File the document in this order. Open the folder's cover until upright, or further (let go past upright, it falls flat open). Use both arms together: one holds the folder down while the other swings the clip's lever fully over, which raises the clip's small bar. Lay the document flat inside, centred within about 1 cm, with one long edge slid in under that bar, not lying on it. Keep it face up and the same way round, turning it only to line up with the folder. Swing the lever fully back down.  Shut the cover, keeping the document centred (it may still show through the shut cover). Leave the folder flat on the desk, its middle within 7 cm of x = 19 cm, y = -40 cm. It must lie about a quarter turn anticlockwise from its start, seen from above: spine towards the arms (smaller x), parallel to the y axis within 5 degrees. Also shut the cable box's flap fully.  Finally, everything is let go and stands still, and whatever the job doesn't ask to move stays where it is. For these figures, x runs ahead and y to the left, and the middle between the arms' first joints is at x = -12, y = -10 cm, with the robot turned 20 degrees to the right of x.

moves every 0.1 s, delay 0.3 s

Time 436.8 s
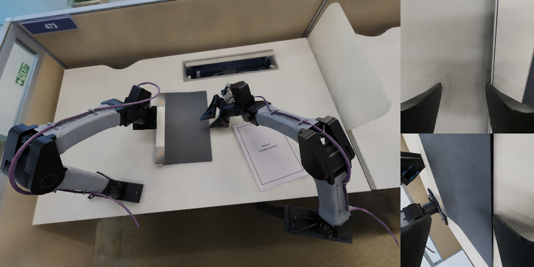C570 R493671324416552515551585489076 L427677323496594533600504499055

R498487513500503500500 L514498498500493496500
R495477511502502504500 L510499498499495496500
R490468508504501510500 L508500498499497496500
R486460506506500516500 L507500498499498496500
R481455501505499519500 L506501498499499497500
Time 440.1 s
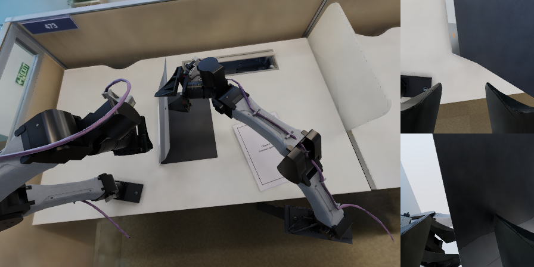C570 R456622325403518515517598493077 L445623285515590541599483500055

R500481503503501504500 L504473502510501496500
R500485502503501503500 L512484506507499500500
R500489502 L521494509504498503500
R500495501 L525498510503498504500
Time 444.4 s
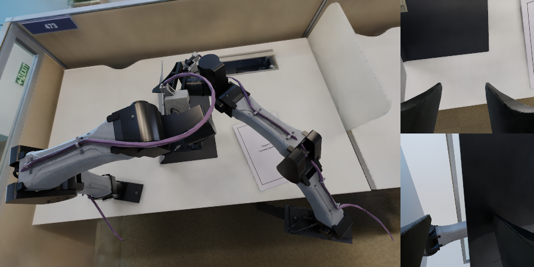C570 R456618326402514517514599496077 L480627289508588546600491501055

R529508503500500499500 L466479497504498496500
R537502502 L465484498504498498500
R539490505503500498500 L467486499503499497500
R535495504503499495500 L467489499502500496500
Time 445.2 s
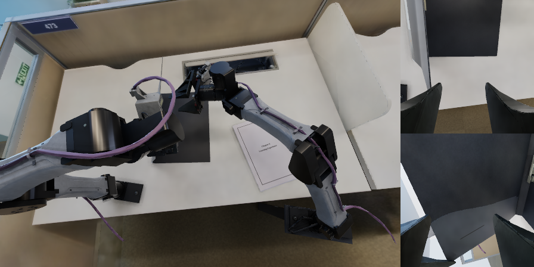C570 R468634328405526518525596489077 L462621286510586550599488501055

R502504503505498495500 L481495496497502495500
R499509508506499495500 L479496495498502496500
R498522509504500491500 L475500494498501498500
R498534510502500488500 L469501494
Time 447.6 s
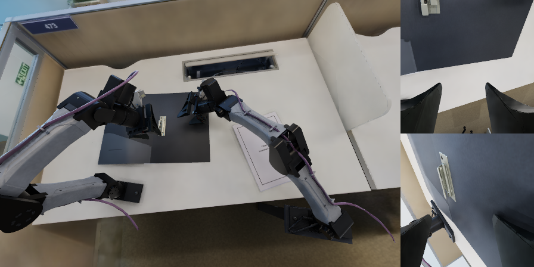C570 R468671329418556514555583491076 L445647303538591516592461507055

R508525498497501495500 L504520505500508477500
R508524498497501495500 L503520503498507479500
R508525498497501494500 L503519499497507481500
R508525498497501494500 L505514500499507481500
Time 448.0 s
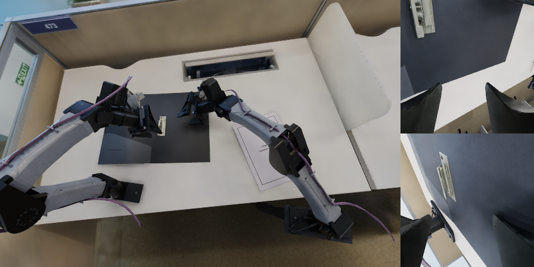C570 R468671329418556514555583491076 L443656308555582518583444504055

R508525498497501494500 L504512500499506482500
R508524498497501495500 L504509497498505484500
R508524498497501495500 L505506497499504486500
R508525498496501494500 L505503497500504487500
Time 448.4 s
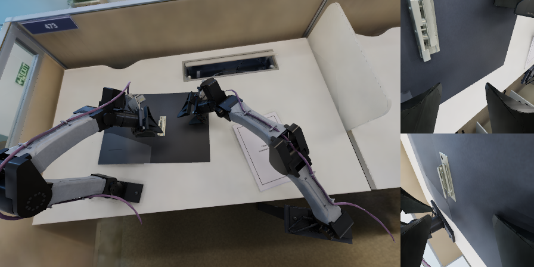C570 R468671329418555514555583491076 L442665311567573514573432503055

R508525498497501494500 L504502496500503489500
R508524498497501495500 L504502496499503489500
R508524498497501495500 L503502497499502490500
R508525498497501494500 L503503497499502490500
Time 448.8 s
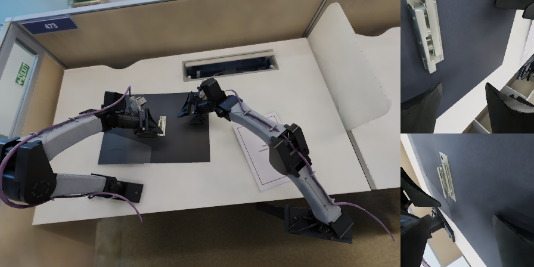C570 R468671329418555514555583491076 L442668311572568513568427501055

R508525498496501494500 L503501497500502491500
R508525498497501494500 L503498496500502492500
R508524498497501495500 L503496496499502493500
R508524498497501495500 L503495496499502494500
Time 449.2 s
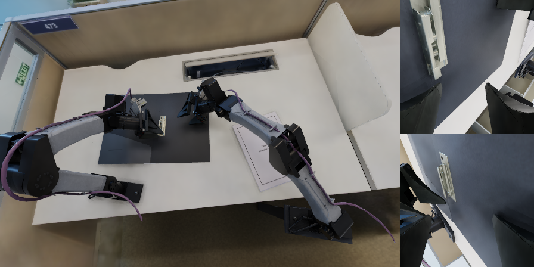C570 R468671329418555514555583491076 L442671312576564513565424501055

R508525498497501494500 L503495497500502494500
R508525498496501494500 L503494498500501495500
R508525498497501494500 L503494498500501495500
R508524498497501495500 L503496498500501496500
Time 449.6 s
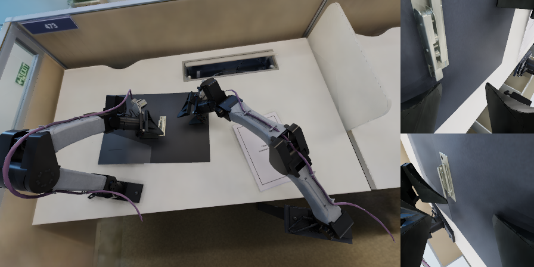C570 R468671329418555514555583491076 L442671311577563512563423501055

R508524498497501495500 L502497498500501497500
R508525498497501494500 L501498499
R508525498496501494500
R508525498497501494500
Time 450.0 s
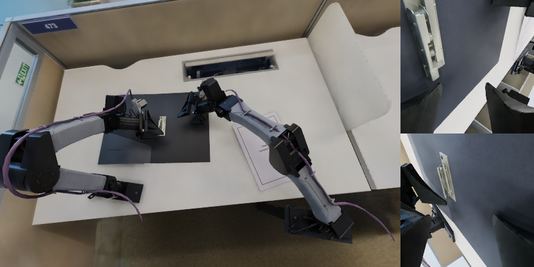C570 R468671329418555514555583491076 L443670311579560511560420500055

R508524498497501495500
R508524498497501495500
R508525498496501494500 L492503499500505500500
R508525498496501494500 L484505499500511500500
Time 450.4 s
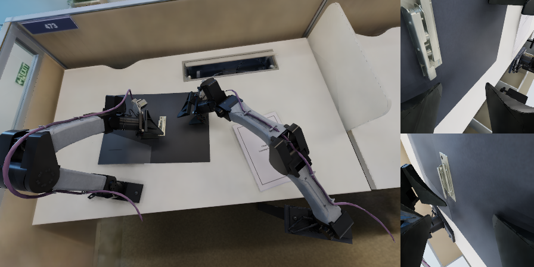C570 R468671329418555514555583491076 L443670310580559510560420500055

R508524498497501495500 L485504508502510500500
R508524498497501495500 L491500521509508499500
R508525498497501494500 L502497519509505499500
R508525498497501494500 L509497512506503499500
R508525498497501494500 L515497507503502500500
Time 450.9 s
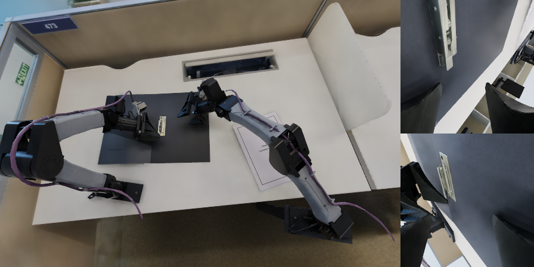C570 R468671329418555514555583491076 L439673310580560503560420500055

R508524498497501495500 L520497504
R508524498497501495500 L517496502
R508525498497501494500 L512496501
R508525498496501494500 L507492501
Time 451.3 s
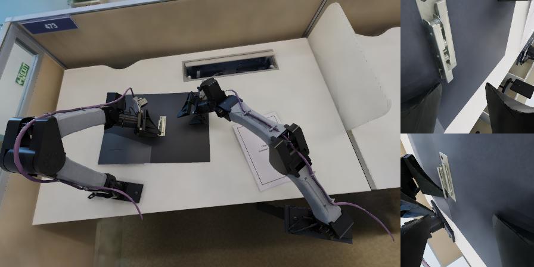C570 R468671329418555514555583491076 L442672313581559504559420492055

R508525498497501494500 L506487502
R508524498497501495500 L507483506
R508524498497501495500 L508478511
R508525498497501494500 L509472522503500500500
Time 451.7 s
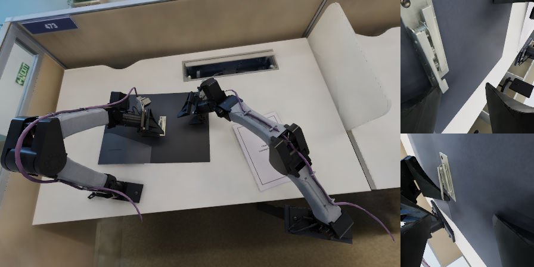C570 R468671329418555514555583491076 L443672312581559503559420496055

R508525498496501494500 L509469529504500500500
R508525498497501494500 L508472537504500499500
R507524498497501495500 L507477541503500499500
R507524498497501495500 L506485547503500499500
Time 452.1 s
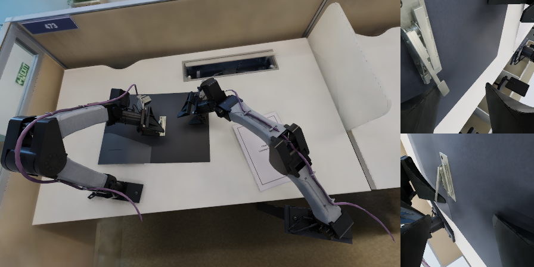C570 R468671329418555514555583491076 L445666317580560502560420497055

R507523498497501495500 L504489548
R506523498497501495500 L502495545
R506523498497501495500 L500498544
R506523498497501495500 L498503539
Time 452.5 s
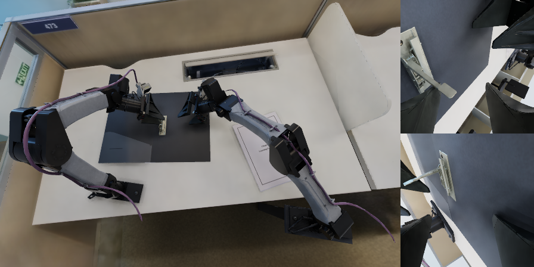C570 R469671329418556514555583491076 L446663329580560503560420497055

R506523498497501495500 L497507534
R506523498497501495500 L496511525
R506523498497501495500 L496514519
R506523498497501495500 L495511512
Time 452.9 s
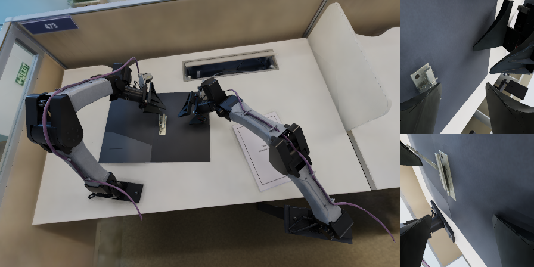C570 R469671329418556514555583491076 L446665341580559503559420496055

R506523498497501495500 L495508508
R506523498497501495500 L497502507503501500500
R506523498497501495500 L499499507503501500500
R506523498497501495500 L499495507
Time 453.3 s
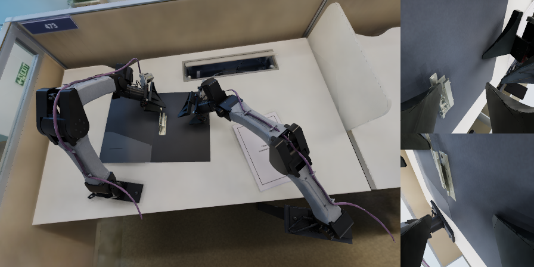C570 R469671329418556514555583491076 L444670344580559502559420497055

R506523498497501495500 L499492508
R506523498497501495500 L491493509
R506523498497501495500 L483496509
R506508497497501494500 L485503508
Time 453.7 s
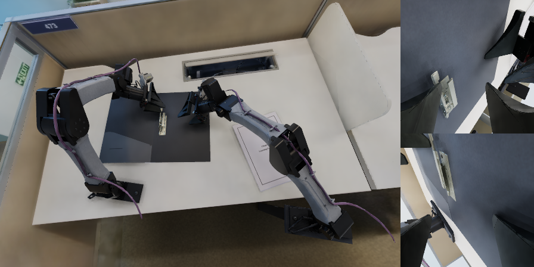C570 R469671329418556514555583491076 L443670344580559502559420496055

R507493497498500493500 L490509507
R505487498499500494500 L498508504
R513478500503499495500 L501506504
R521470499506498495500 L502505504
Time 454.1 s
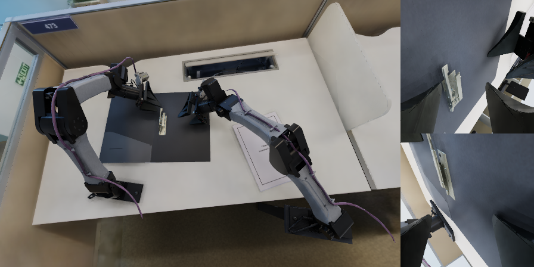C570 R470671327421560511559580487075 L439671345580559503559420496055

R519469500507498497500 L503503504
R526468500508497497500 L505502502
R534466501509497496500 L508501502
R542465500509496495500 L510501501
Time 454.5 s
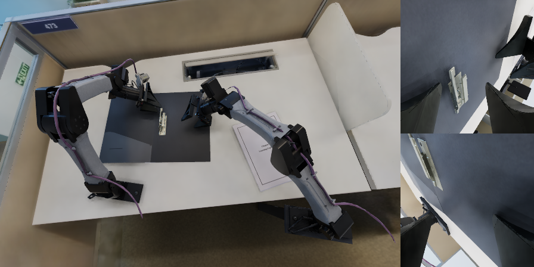C570 R475672323427568507567573487076 L439672346580559503559420495055

R529464505510497499500 L508501500
R527462505510497500500 L509501498
R530461500510496499500 L510501497
R537459498510495497500 L511501497
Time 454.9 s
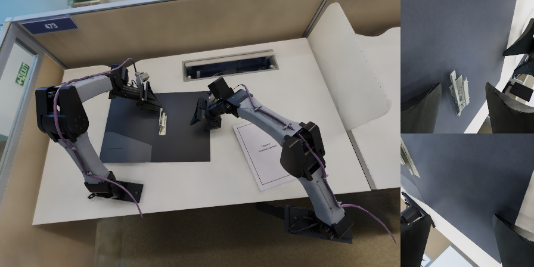C570 R488673320435576505575565490076 L439672347581559505559420494055

R527458504511497500500 L510501497
R527457505512497501500 L509501497
R531459501511496499500 L509501497
R537460499510495497500 L510501497
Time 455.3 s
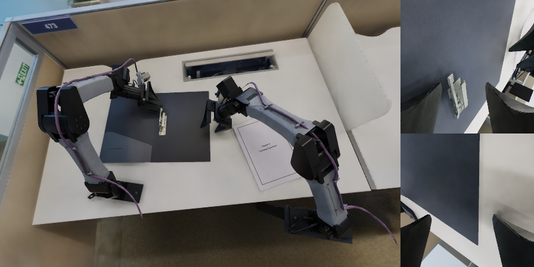C570 R500672317442581503581558495076 L441672347581559505559420494055

R526461504510497500500 L509501497
R526462505511496500500 L508500497
R530465501510496499500 L506500498
R537465498510496497500 L506500498
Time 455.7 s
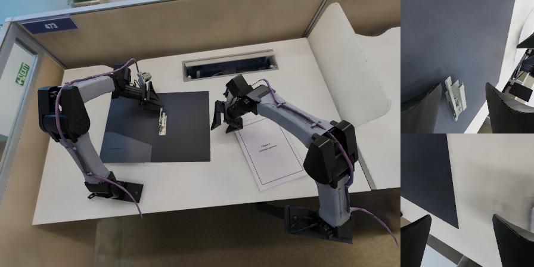C570 R510670314448585502585552499076 L442673347581559504559420494055

R527465503511497500500 L505500498
R527465504511497499500 L505500498
R531467501510496498500 L504500498
R538469498510496496500 L502500499
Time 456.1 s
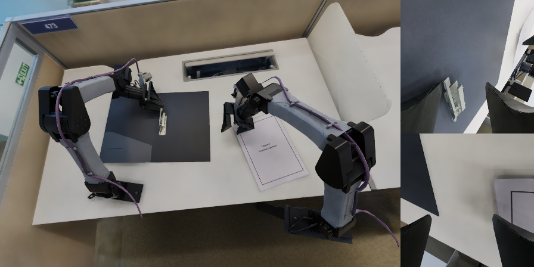C570 R521668311455589501589545503076 L442673347581559504559419494055

R527469503510497499500
R527469503511497499500
R531471501510496498500
R539471499510496496500
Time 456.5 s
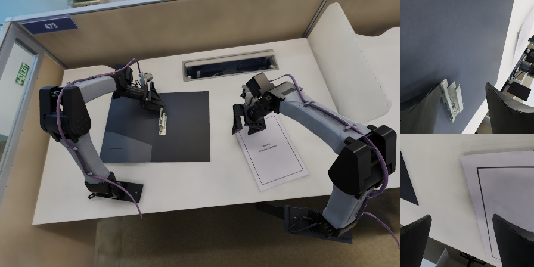C570 R533667308462592501592538508076 L443673346581559503559419495055

R528472503510497498500
R528473503511497497500
R531474500510496496500
R539474497510496495500
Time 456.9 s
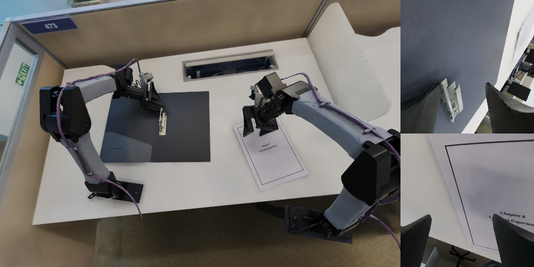C570 R544665305469595502594531513076 L443673346581559503559420495055

R529475503510497497500
R530475502511497497500
R533477500510497496500
R539477497510496495500
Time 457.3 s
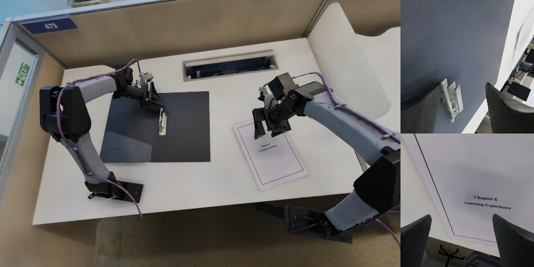C570 R555663302476597502596523518076 L443673346581559503559420495055

R529477502510497497500
R530479501510497496500
R533481500510497495500
R538482498510497494500
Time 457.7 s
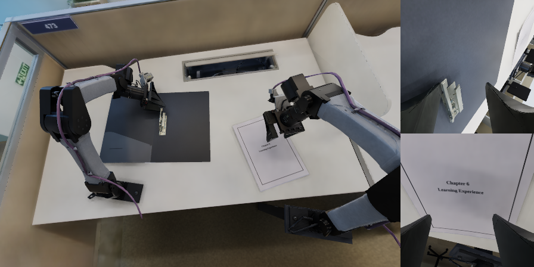C570 R566662299483598504596516523076 L443673346581559503559420495055

R537490503510496494500
R532497507510496494500
R523499510509497496500
R513500513508499498500
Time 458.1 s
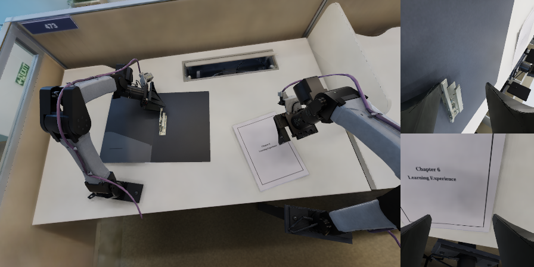C570 R577662296491599505596508527076 L443673346581559503559420495055

R506500516508500500500
R502502516507501502500
R501504514506501502500
R501504512505501502500
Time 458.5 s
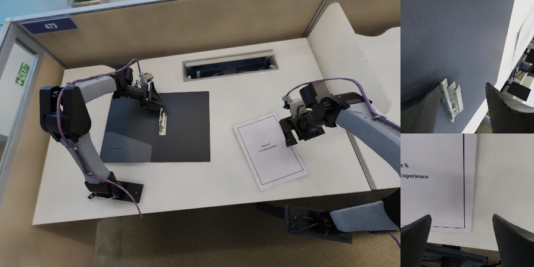C570 R583667296496600507595502531076 L443673346581559503559420495055

R500503511504502502500
R500501512505502502500
R500501513505502502500
R500501513505502502500
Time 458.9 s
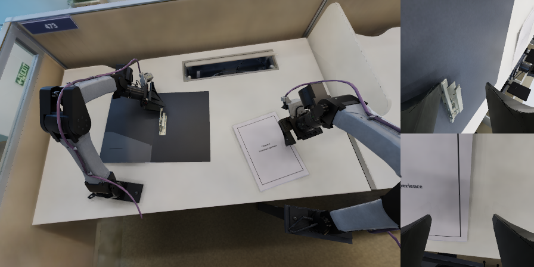C570 R584671298496600508595501532076 L443673346581559503559420495055

R500500512505503502500
R499497510504503502500
R499494510504503502500
R499493511505503503500
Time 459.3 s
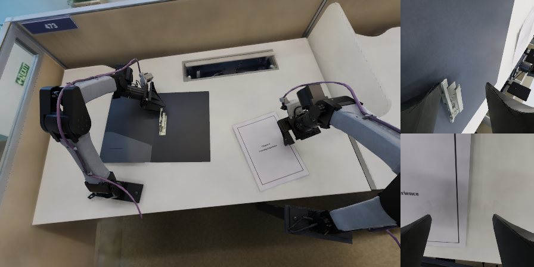C570 R584673299496600509594500533076 L443673346581559503559420495055

R498492511505503503500
R498492511505503503500
R498492510505502503500
R497492509504502502500
